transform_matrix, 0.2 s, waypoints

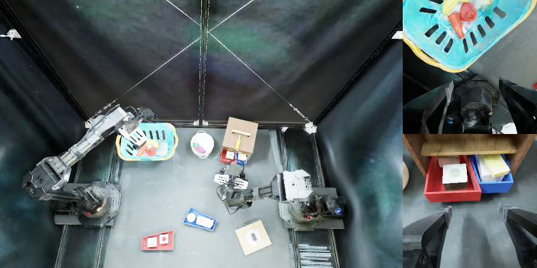R 176 -161 47, 83 -21 -52, -24 -97 0, 61. L 210 284 254, -2 2 -100, -66 -75 0, 62. Camera -222 7 1252, 43 -1 -90, 1 -100 2
right matrix: 0.502 -0.238 0.831 0.176 -0.121 -0.971 -0.206 -0.161 0.856 0.003 -0.517 0.047; gripper: 0.061
left matrix: 0.754 -0.656 -0.020 0.210 -0.656 -0.754 0.017 0.284 -0.026 0.000 -1.000 0.254; gripper: 0.062

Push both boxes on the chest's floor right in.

right matrix: 0.502 -0.240 0.831 0.175 -0.118 -0.971 -0.209 -0.162 0.857 0.007 -0.516 0.045; gripper: 0.062
left matrix: 0.755 -0.655 -0.021 0.209 -0.655 -0.755 0.018 0.284 -0.027 0.000 -1.000 0.254
